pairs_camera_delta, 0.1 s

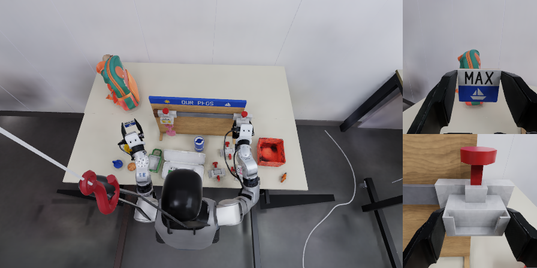R 184 -51 994, 4 -82 57, 100 4 -2, 56. L -304 -45 932, -37 -91 20, 92 -34 18, 47. Camera 1069, 1 -46 -89

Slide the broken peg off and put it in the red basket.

R: position x=+7 y=-1 z=+0 rotation rx=+0.3 ry=-0.4 rz=-0.2 grip=-40 | L: position x=+0 y=+0 z=+0 grip=-45
